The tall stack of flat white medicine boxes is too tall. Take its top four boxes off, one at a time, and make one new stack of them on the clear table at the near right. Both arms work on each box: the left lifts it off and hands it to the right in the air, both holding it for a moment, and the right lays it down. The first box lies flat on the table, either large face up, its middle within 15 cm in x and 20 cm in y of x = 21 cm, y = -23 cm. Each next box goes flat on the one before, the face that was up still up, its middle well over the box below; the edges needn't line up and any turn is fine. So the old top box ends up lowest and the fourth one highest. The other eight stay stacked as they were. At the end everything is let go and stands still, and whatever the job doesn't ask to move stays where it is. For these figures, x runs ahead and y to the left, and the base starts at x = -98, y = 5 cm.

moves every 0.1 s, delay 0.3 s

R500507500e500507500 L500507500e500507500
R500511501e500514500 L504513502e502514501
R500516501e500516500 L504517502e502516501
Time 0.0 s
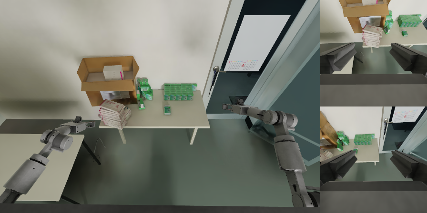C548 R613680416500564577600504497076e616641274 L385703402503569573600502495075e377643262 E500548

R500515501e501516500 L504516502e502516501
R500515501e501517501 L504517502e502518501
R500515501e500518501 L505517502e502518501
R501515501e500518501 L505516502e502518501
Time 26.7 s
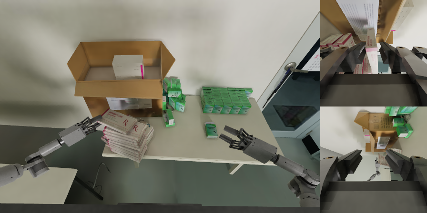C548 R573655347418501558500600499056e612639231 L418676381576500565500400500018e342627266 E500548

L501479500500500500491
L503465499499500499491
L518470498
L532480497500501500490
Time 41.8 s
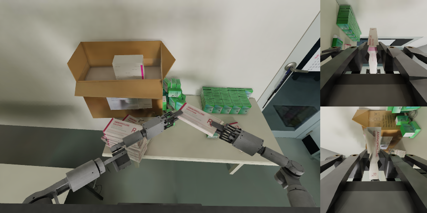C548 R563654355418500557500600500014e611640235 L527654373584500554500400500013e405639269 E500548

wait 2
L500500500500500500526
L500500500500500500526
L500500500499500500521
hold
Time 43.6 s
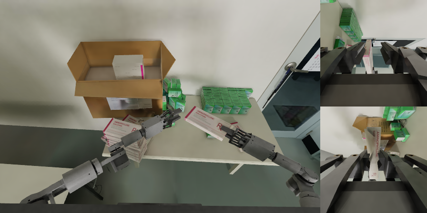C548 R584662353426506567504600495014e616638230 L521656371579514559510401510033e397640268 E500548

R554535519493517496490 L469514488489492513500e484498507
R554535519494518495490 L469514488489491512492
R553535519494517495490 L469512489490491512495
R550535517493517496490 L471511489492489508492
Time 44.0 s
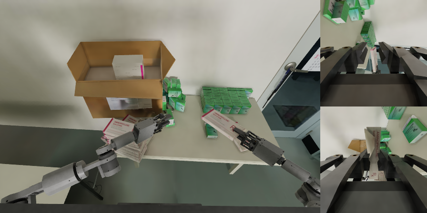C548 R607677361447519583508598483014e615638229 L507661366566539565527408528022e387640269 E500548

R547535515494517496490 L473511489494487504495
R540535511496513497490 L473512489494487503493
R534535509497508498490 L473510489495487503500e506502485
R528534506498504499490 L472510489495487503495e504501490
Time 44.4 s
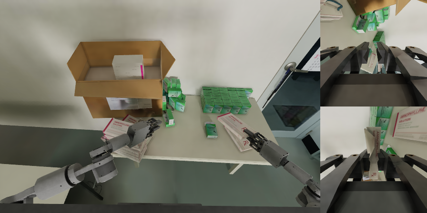C548 R627690367469528591509596473014e614639232 L496666362551552568531415542013e387640266 E500548

R524533504 L473510489495487504500
R513518503 L472511489494487504493
R503503502 L473510489494487503500e506500497
L485506493497492502500e500500504
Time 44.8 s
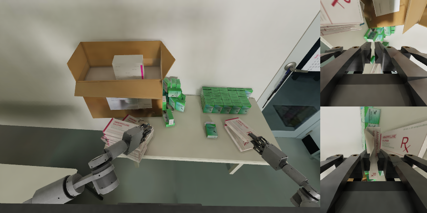C548 R640707369476532592508595469013e615640240 L482671357532561573525421556002e391641258 E500548

L497501499
hold
hold
hold
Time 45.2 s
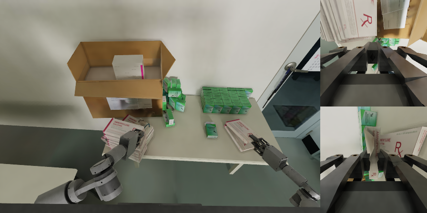C548 R640707370476532592508595469013e617640242 L477673355523565573521424561000e394641257 E500548

R500504499 L503511507
R500508498 L507521514
R500509499 L508522516e497499519
R500509499 L508522517500500499500e497499519
R501506500498500500518 L498511512
R500504501496499500518 L489500506
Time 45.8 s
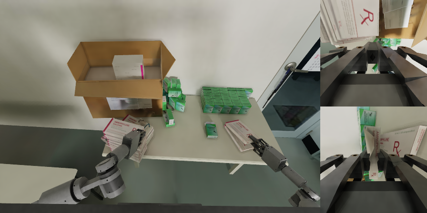C548 R640710369476532592508595469013e618640243 L479680359523565573521424561000e394641259 E500548

R501509501493500498521 L484498506
R500513500490500497509 L482499506
R500514500489499496509 L481500506
R500514500489499496507 L481500506
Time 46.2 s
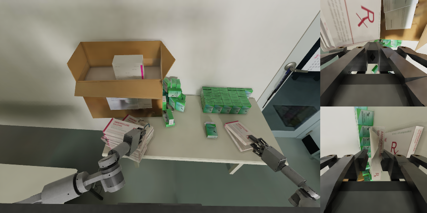C548 R641712370476537590508593464032e619640244 L476681364524564573520423561000e390640263 E500548

R501513500489500496511 L481499505
R500513500489500496507 L481499505
R502508494494499497505 L483491492
R504502488 L485481479
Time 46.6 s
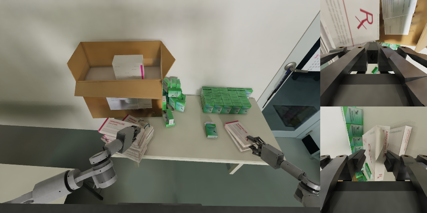C548 R640719370478554581512584447043e622639241 L467681366524564573520423561000e383640263 E500548

R504501486 L470489483506507497514
R504501486 L454499490511513494507
R505497485 L443506492511513495507e417471454
R505494484 L444505493511514495500e438469447
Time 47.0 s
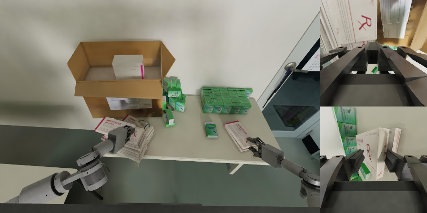C548 R642720365479558579515582444045e624639237 L457675361532558575521419554004e367636254 E500548

R506486481 L446507495511514495500
R506479478 L449508496511513495500
R504489486 L455510498512509493516
R501500495 L459511501513505491516
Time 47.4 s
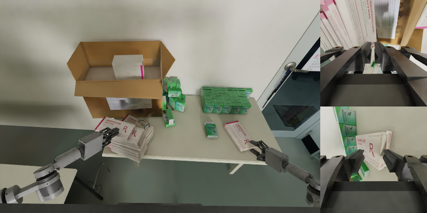C548 R643716360478557579514582444045e624638232 L436676360549543576523410537007e347629238 E500548

L464512504513503489525
L468513508513501488516e523517517
L471512511513501488523e514516535
L471513511513501488516
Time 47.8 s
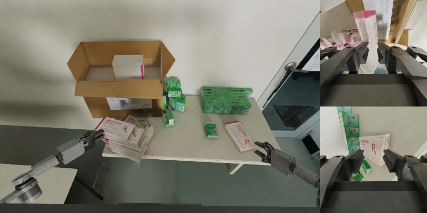C548 R645712357479557579514582445045e624636227 L416683360562519576513402514030e353631230 E500548

L485504508508501493510
L498497505
hold
hold
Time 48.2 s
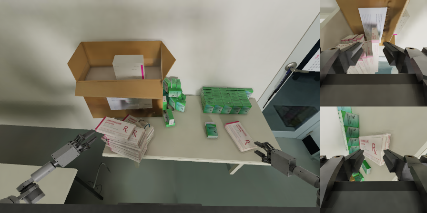C548 R643711360480557580514582444045e621635231 L406685370565500576500400500049e355634246 E500548

hold
R496489499 L510498512499501500491
R491478498 L520496524499502501491
R482467495501499500500 L517496521500501501486
R475459493502498501500 L511499513500500500493
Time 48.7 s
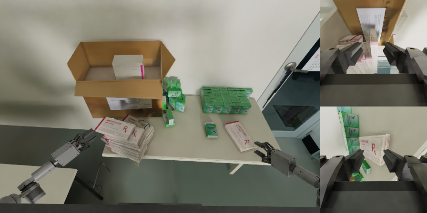C548 R644711356479558579514582444045e624636225 L409686365565500576500400501047e359636243 E500548

R467461493506492504500 L505499506500500500470
R462465493510487506500 L501498501500500500474
R459466495510486508500 L500495500500500500486
R457468495510486508500 L500492500500500500492
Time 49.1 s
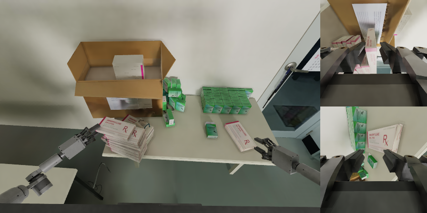C548 R632693358474553581515585449045e619632222 L412684378566501575501400501021e357636253 E500548

R456469495510486508506 L501478499500500500492
R456468495510486508506 L503465500500500500492
R456468495511486508506 L518470500500501500490
R456468495511487508500 L533478499500503500490
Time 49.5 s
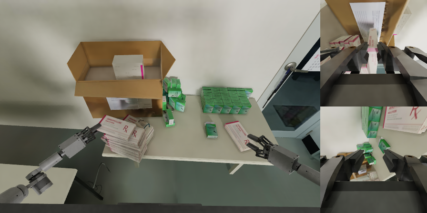C548 R615680352450536579514593467046e623634218 L415680373566501576501400500015e360637244 E500548

R456468496510487508500 L548484500500504499490
R456468496510486507500 L558489501500504500490
R457470495511485507500 L562490502500505500490
R458472495511486508500 L561490502500505499490e516506513
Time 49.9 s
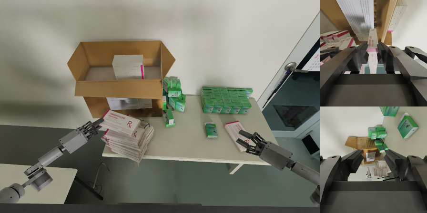C548 R593665350429514569507599487051e622636224 L430669373569501573502400500016e361636241 E500548

R464481498506492505500 L561489502500504499490
R469490500502497501505 L562489502500504500490
R483496500 L562489502500504500490
R496500500 L562489501500505499490
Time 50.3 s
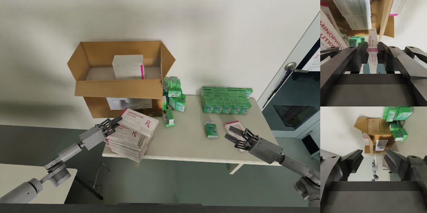C548 R578655348419500558500600500051e620638230 L454665373573501569501400501016e368639245 E500548

L562489501500505499490
L561489502500504500490
L562489502500504500490e525501525
L562488503500505499490e526499528
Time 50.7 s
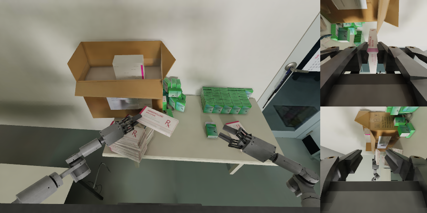C548 R570653352418500558500600500054e614637233 L482660379578501562502400500016e378640260 E500548

L562488502499505499490
L561489502500504499490
L550490501500503499490
L540492500500503500490e523495516
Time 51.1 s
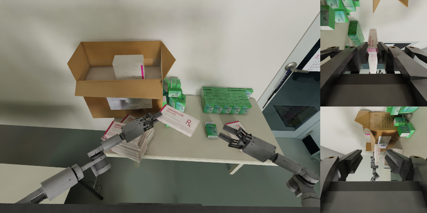C548 R570653352418500558500600501054e614637233 L505656379582502557502400501016e389640268 E500548

L528496500e516496511
L518499500
L509499500
L502499500
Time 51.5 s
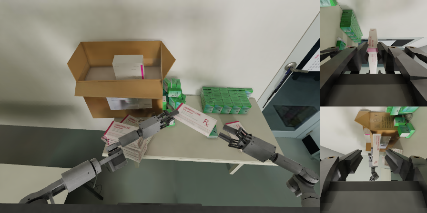C548 R570653352418500558500600501054e614637233 L523654379584502554502400500016e400638274 E500548

hold
hold
R487502512499500501486
R473505524499500501486
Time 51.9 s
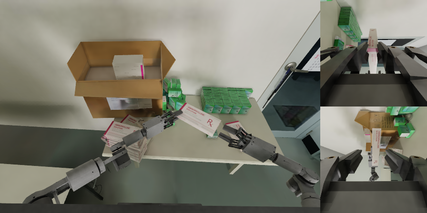C548 R570653352418500558500600501054e614637235 L525654379584501554502400500016e403638275 E500548

R476502520500500500480
R484500512500500500492
R492500505500500500472
R498500501500500500477
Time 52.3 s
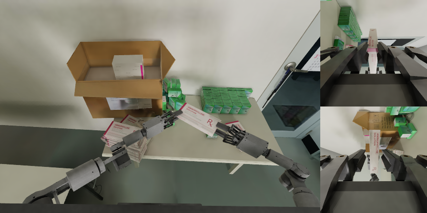C548 R564655355418500557500600500033e614640235 L527655374584501555502400500016e405639269 E500548

R500500500500500500487
R500500500501500500493
R500501500501500500493
R500501500500500500493
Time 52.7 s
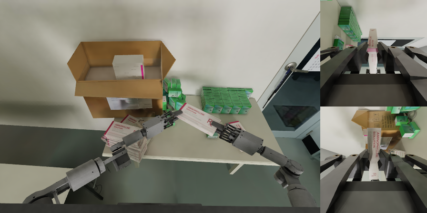C548 R562654361419500558499600499015e610639240 L525654379584501554501400501016e402638275 E500548

hold
hold
hold
hold
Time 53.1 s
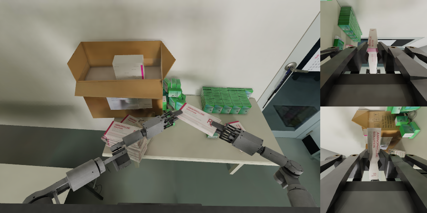C548 R562654361419500558499600499015e610639240 L525654379584501554501400501016e402638275 E500548

L501500500500500500523
L500500500500500500523
L500500500500500499519
hold
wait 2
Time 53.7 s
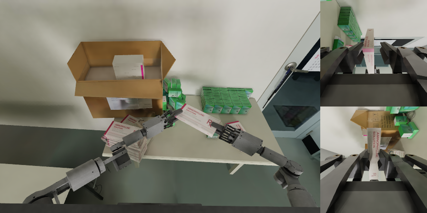C548 R562655361419501558500600499015e610638240 L525653379584501554501400500037e403638275 E500548

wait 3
R517501491
R534503483
R545513492498507498490 L487507495495496506496
R550521503495514496490 L474513489490492512500
R552527511494516495490 L469518486489491514492
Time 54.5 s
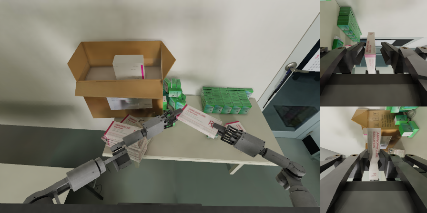C548 R571656357420501560500600498015e612638236 L525653378584502555502400502037e399638274 E500548

R553529516494517495490 L468519486489492514494
R553530517493517495490 L468517487489492514491
R553530517493517495490 L468517488489492513495e484499504
R554530517494518495490 L470517487490491512492e496501496
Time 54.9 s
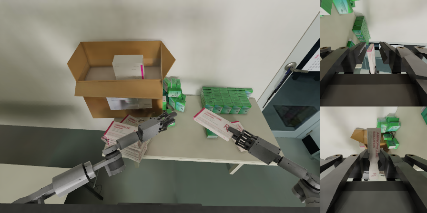C548 R594667362437512577506599489015e614636232 L512659373573528562520404519027e389639273 E500548

R553530517494517496490 L471516487490490510495
R549530515493517496490 L472514488492489507492
R547530514493518495490 L473514488494487504500
R541532511495513496490 L473514488494486503494
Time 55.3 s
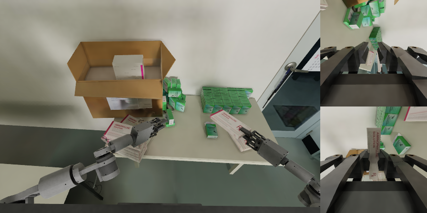C548 R617681368460524589508597477015e611636232 L499666368557548566532412537017e385639270 E500548

R535533508497508498490 L474514487494486503500e506501485
R529533505499503500490 L474513488494487503495e503500492
R524533503 L472513489495487504500
R513518502 L473513488495486503492
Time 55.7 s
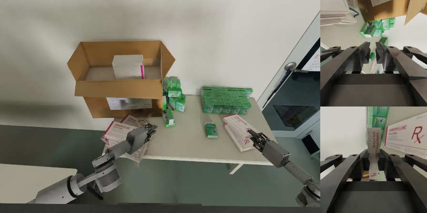C548 R635696368476532592508595469015e615639233 L489673358539557572526418551009e393641255 E500548

R503502502 L474513487495487503500e505500496
L485508493497493502500e498500506
L496501500
L500500500
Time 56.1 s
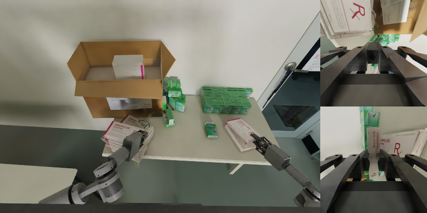C548 R639701372477532592508595469015e615638242 L476677358524564573519423561000e392640258 E500548

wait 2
R500505500 L503510507
R499509500 L506519514
R499510500 L507521517
R499510500 L507520517e502499521
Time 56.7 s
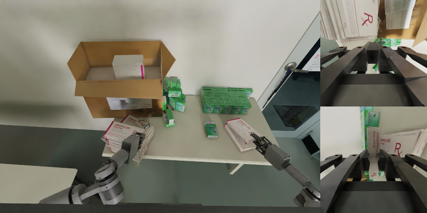C548 R638702372477531592508595470015e615638243 L476679360523564573520423561000e392640260 E500548

R500507501498501499516 L498510512e495500516
R500504501496501499516 L488499507
R500508501493500498519 L483498505
R500513500490500497509 L480499506
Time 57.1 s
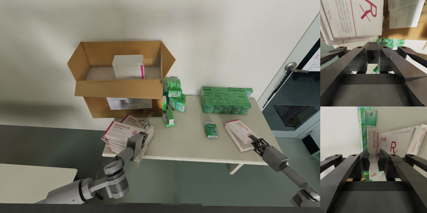C548 R639706373478533592507594468021e615638244 L477686367523564573519423561000e390639265 E500548

R500514500489499496510 L479499506
R500513500489499496507 L479500506
R501513500489500496510 L480500506
R500514500489499496507 L479499506
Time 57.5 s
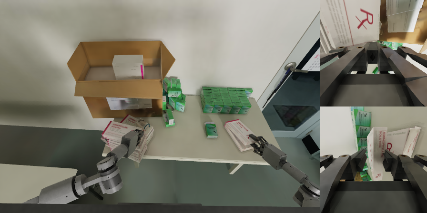C548 R640712370478547585510588454038e620639238 L471686364522564574518423561000e387641260 E500548

R502507494494499497505 L482490492
R504501488 L485482478
R504501486 L471490481505507498514
R504501486 L455499490510513495507
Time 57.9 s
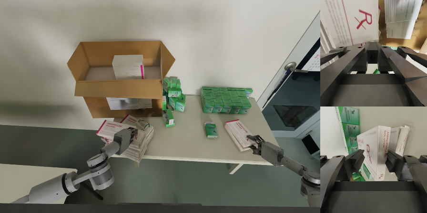C548 R640716368479558579514582444045e624638236 L463682363522564574518423561000e375639257 E500548

R504497485 L445504492511513495508e424474451
R504494484 L443505492512514495500e445472441
R506486481 L446508493511514495500
R506479478 L448510495511513496500
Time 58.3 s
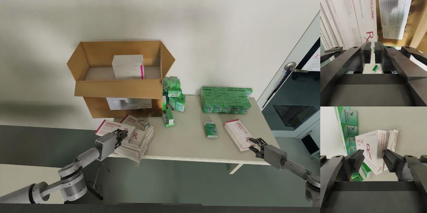C548 R642715362480558579515582444045e625637231 L444680359540550577521413545007e356633243 E500548

R504489486 L454510498512509493515e526503459
R501499496 L460511500512506491515
L466512503512503488524
L468513507513501488516
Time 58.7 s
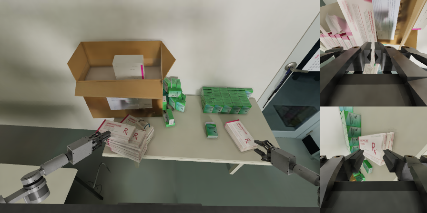C548 R643707359481557580514582444045e622634228 L421683364558532575521405524016e348628235 E500548

L471512510513501488524
L472512511514501488516
L485504508508500493510
L497499505
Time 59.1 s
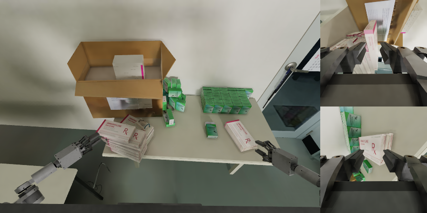C548 R642707360481557580514582444045e622634227 L409689365563510577507401508040e357633237 E500548

hold
hold
hold
hold
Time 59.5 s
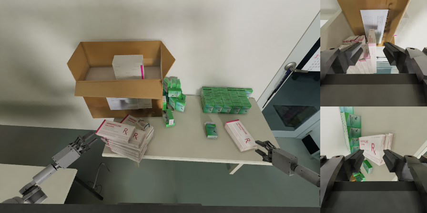C548 R644708356480557579514582444045e626635224 L407691362563500578501400500049e362637242 E500548

R495489498 L510500511500500500491
R491478497 L520500522500500500491
R483468495501498500500 L518499519501500500486
R475461494502497501500 L511500513501500500493
R468463494506492503500 L505499506500500500470
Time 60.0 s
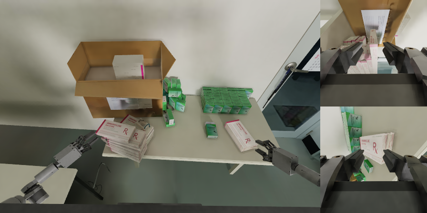C548 R641702359481557580513582444045e622633225 L408690372563501578501400500039e360637250 E500548

R464468494509487506500 L501498501500500500475
R460470495510487508500 L500495500500501500486
R457472496510486508500 L500492500500500500491
R457473496510486508506 L502478500500500500491
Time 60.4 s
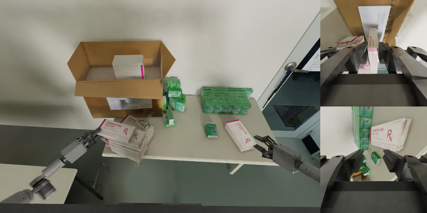C548 R625684357466547581516588455045e621631219 L412689376563500577501400500016e362637252 E500548

R457473496510486508506 L503465500500500500491
R457473496510486508506 L518468499500502500490
R457472496511486508500 L532476499499503500490
R457472496511486508500 L547482501500504500490
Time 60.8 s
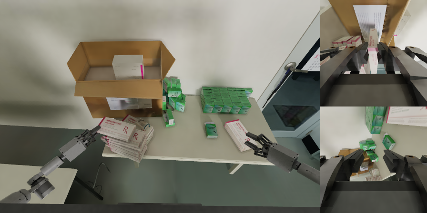C548 R608674351443530577514595473049e624633218 L415680370563500578501400500016e365638241 E500548

R457473496510486508500 L557487501500505500490
R458474496510486508500 L561487502500505500490
R458475496510486508500 L561486502500505499490
R463482498506491505505 L561486502500505499490e513504514
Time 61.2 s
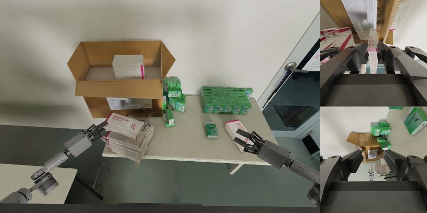C548 R587661353426510566506599491051e620635229 L434671376569501573502400500016e365637245 E500548

R468490500503497502505 L561486503500505500490e512504517
R483496501 L561486503500505499490
R496499500 L561486503500505499490
L561486503500505500490
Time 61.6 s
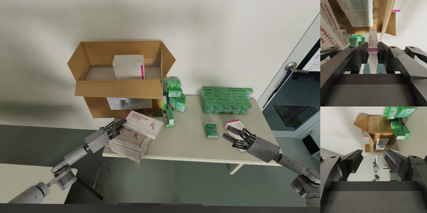C548 R572655353419500558500600499054e618637234 L461666377574501568501400500016e373639250 E500548

L561486503500506500490
L562485503500506500490e520501527
L562485503501505500490
L561486502500505499490
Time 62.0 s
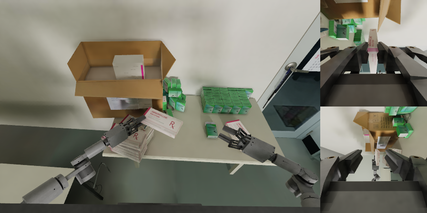C548 R571655353418500558500600500054e616637234 L484661377578501562501400501016e381640258 E500548

L561485503500505499490
L552487502500504499490
L543489501500503500490e520495522
L531494500e514496515
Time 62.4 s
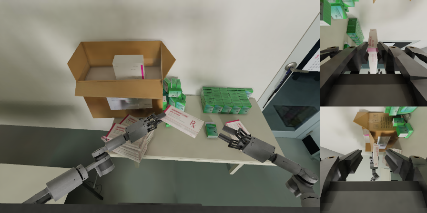C548 R571655353418500558500600500054e616637234 L510656378583501556501400500016e392640268 E500548

L521497500
L510499500
L503499500
hold
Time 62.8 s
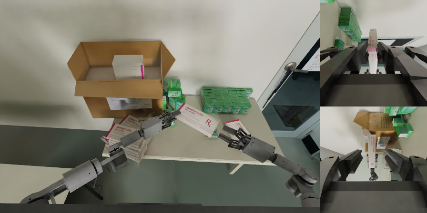C548 R571655353419500558500600500054e616637234 L525654378584502554502400500016e400638274 E500548

hold
hold
hold
R485498509500500500486
